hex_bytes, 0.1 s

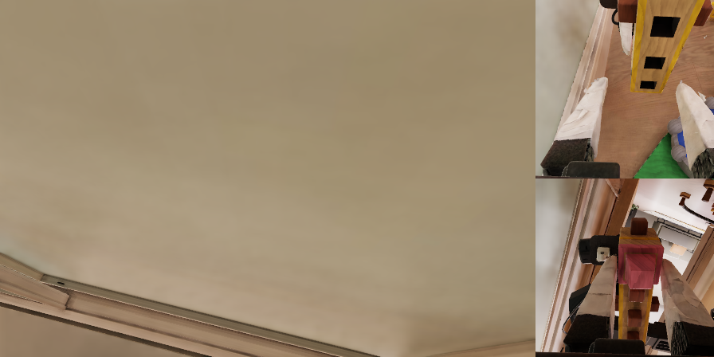R -30 774 268, 89 33 -32, 22 32 92, 30. L 46 767 245, -97 17 17, 22 32 92, 48. Camera 952, 0 89 46, 100 0 0

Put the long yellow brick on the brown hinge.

800800800800800800FFF7D982D8467FF7EE7FC834
